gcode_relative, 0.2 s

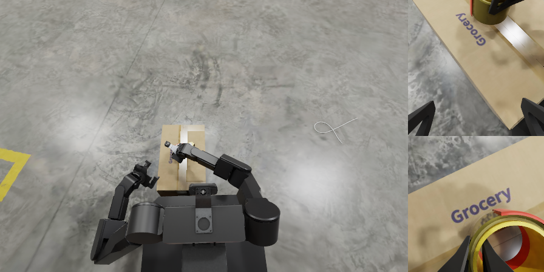R 437 161 239, 21 42 -88, 90 -44 0, 13. L 317 292 269, 51 -38 -77, -59 -81 1, 99. Camera -89 4 1489, 46 -1 -89, -2 -100 0

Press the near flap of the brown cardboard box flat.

T1 G91 G1 X-1.7 Y0.9 Z-7.3 A-0.1 B0.1 C0.1 S0.0
T2 G91 G1 X0.2 Y0.8 Z0.5 A0.2 B0.0 C0.0 S99.0
